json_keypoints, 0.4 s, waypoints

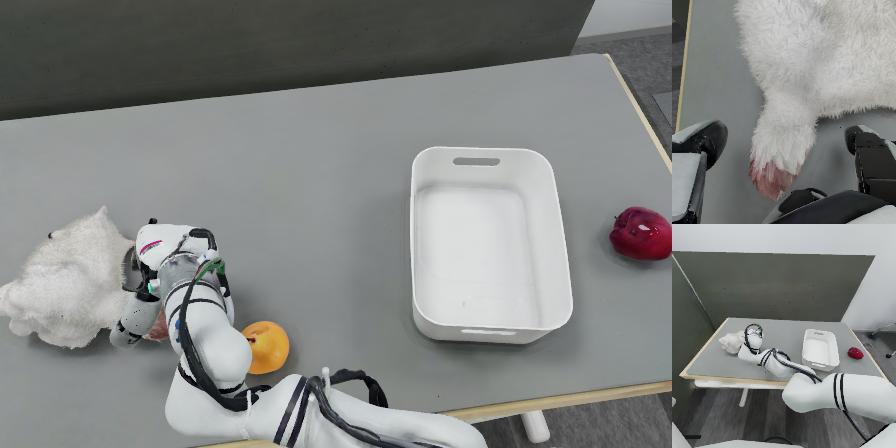R 500 364 77, 4 56 -82, 90 -37 -21, 93, tips 28 12 151, 27 136 163, 0 67 89, -19 65 80, -38 66 76. Camera 136 247 765, 44 -22 -87, -45 -89 0
{"arm": {"points": [494.7, 295.9, 175.5, 448.4, 384.6, 88.4, 550.7, 342.8, 64.7], "thumb": [27.8, 12.2, 151.3], "index": [26.8, 135.6, 162.5], "middle": [-0.1, 67.2, 89.5], "ring": [-18.9, 65.0, 80.0], "little": [-38.2, 65.8, 75.6]}}

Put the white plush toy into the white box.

{"arm": {"points": [494.4, 303.7, 146.2, 464.5, 383.3, 53.9, 530.8, 356.9, 38.6], "thumb": [26.6, 17.4, 152.3], "index": [25.4, 129.4, 163.6]}}
